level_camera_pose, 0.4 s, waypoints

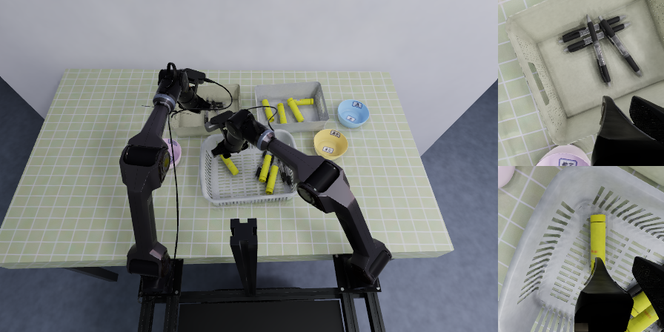R -72 797 496, -15 97 19, 85 3 52, 35. L -199 765 654, 5 94 34, 94 6 -33, 23. Camera 894, -2 87 48, 100 2 0
R482699374485597519585503552035 L450691413505594534594506467023

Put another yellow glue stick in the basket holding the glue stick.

R480707372489598517584500554035
